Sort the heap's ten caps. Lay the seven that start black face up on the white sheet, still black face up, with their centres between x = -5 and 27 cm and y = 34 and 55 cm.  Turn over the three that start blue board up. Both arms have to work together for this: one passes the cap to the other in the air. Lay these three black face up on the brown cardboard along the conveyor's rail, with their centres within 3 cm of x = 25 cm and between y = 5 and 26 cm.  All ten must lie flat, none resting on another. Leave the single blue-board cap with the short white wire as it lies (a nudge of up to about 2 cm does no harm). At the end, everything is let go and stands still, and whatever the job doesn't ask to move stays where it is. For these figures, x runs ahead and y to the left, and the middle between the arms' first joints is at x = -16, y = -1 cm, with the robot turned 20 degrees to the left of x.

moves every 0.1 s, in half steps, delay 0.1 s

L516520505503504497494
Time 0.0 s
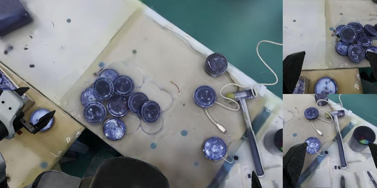C578 R570696247493557582600504506083e549689184 L440697289554557562576498435082e421696227

L533540513505506494494
L557570520508512493500
L571586526511516495500
L578594528513518494500e549534483
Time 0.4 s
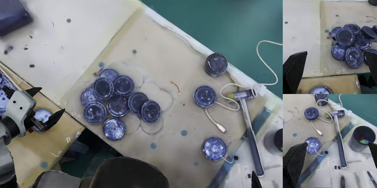C578 R570696247493557582600504506083e549689184 L448708292560552561573494432077e427700226

L580590527513520494500e543528491
L572576522513518494500
L562566518511516495500
L548548514510512497500
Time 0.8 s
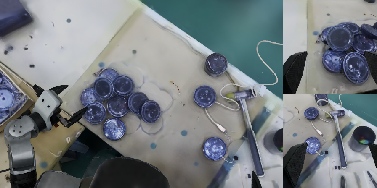C578 R570696247493557582600504506083e549689184 L460722296568545558567495426077e434706224

L537536511508510498500
L523518505506506500500
L513506502504504501500
L508496500
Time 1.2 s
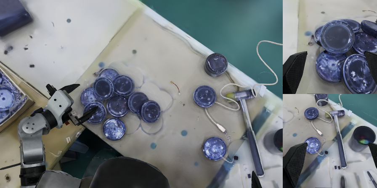C578 R570696247493557582600504506083e549689184 L463727297570543557564496424077e437707225

L506494500
L506494500
L506494500
L504494501
L504496501
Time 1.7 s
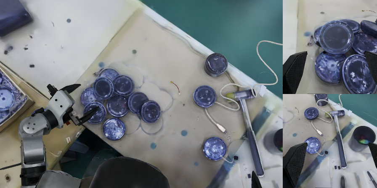C578 R570696247493557582600504506083e549689184 L464727297570543557564497423077e437707225

hold
hold
hold
hold
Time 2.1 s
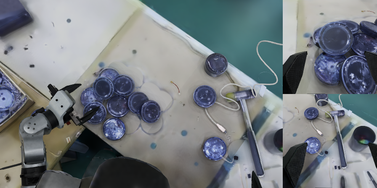C578 R570696247493557582600504506083e549689184 L465726298570542557564497423077e438708227

L519508513498500501500
L537518526496502501500
L545526530494502502500
L540534527492500502500
L529530520492500502500
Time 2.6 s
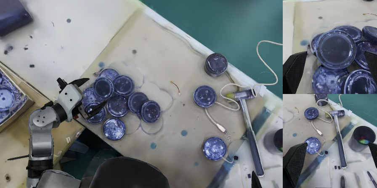C578 R570696247493557582600504506083e549689184 L471729303571543556563497422077e439709230

L521524514
L510516505
L505510503
L502506499
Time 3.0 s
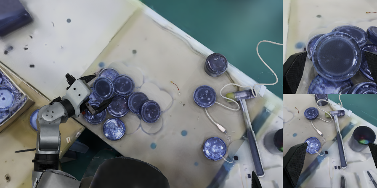C578 R570696247493557582600504506083e549689184 L473731304570545555563497422077e441710233

L502504499
L502504499500498500463
L502504499500500500463
L500502500500500500476
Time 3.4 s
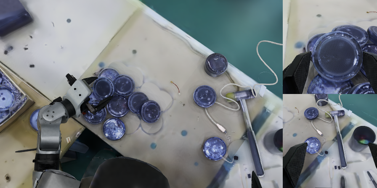C578 R570696247493557582600504506083e549689184 L474731305570544556563497423064e441710233

L500502500498500501476
L498502501498500501476
hold
hold
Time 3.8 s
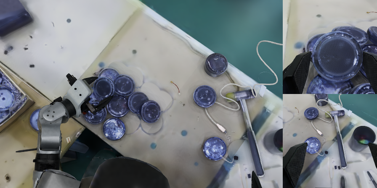C578 R570696247493557582600504506083e549689184 L474732305570545555563496423064e441710233

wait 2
L495472497
L492444496
L489442545490482509490
L496454594481466514490
